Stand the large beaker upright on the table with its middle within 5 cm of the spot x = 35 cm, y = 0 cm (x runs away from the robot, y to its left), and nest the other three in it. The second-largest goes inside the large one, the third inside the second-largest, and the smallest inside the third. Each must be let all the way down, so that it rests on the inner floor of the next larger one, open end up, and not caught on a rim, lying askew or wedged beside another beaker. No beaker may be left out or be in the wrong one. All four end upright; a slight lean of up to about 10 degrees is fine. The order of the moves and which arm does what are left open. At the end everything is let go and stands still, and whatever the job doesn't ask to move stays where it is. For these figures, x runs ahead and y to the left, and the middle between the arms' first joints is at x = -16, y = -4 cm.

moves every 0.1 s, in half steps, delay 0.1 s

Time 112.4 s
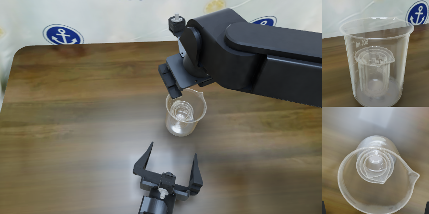C565 R519606311495600508591501542080e588540277 L513629283526508596597500474100e470632166

hold
hold
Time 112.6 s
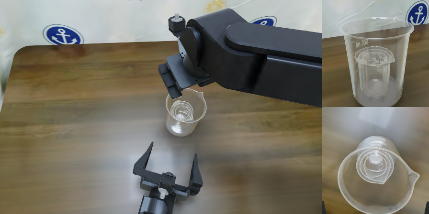C565 R519606311495600508591501542080e588540277 L513629283526508596597500474100e470632166

hold
hold
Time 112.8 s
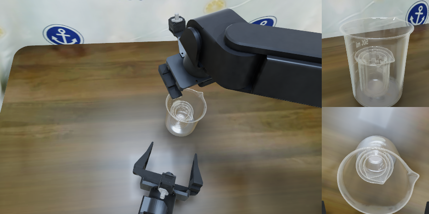C565 R519606311495600508591501542080e588540277 L513629283526508596597500474100e470632166

hold
hold
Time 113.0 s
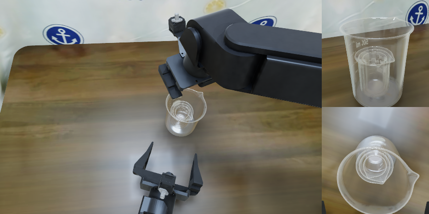C565 R519606311495600508591501542080e588540277 L513629283526508596597500474100e470632166

hold
hold
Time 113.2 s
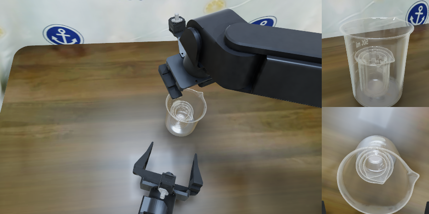C565 R519606311495600508591501542080e588540277 L513629283526508596597500474100e470632166

done
